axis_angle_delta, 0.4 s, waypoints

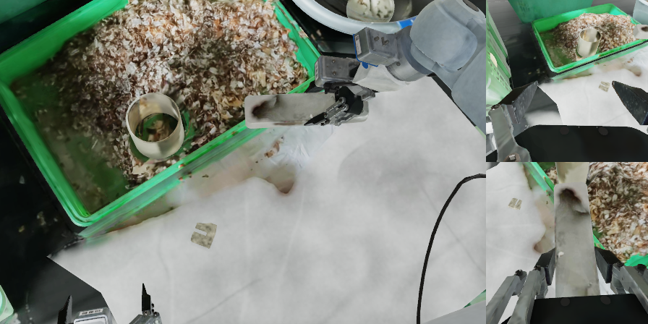R 488 -182 130, 15 55 -82, 96 -28 -1, 51. L 291 205 232, 79 -15 -60, -17 -99 2, 101. Camera 115 65 1218, 28 -10 -95, -33 -94 0

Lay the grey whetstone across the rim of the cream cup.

right position: 5.2 15.3 0.9; rotation: 0.04 -0.07 -1.00 5.2; gripper: 0.9
